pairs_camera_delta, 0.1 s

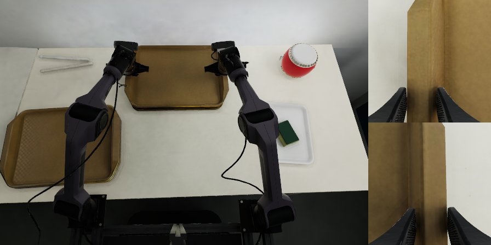R 170 -221 1022, 10 0 100, 99 -7 -10, 30. L -233 -216 1008, -16 1 99, 99 4 16, 30. Camera 942, 2 -36 -93

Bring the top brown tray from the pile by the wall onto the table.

R: position x=+1 y=-5 z=-10 rotation rx=+0.8 ry=-0.1 rz=-0.4 grip=-29 | L: position x=+1 y=-4 z=-10 rotation rx=+0.5 ry=+0.2 rz=+0.0 grip=-29
